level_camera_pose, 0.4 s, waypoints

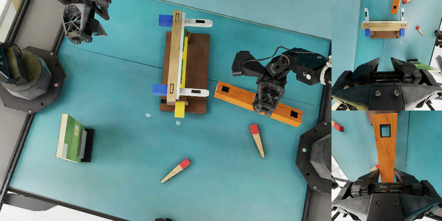R 268 911 240, -14 95 -28, 33 31 89, 44. L -143 696 375, 45 89 -4, -9 0 -100, 38. Camera 979, 0 97 23, 100 0 0
R567728310486595472533531589044 L464674344545589496491500400038

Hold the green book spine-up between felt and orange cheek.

R559723304456576452543565562000
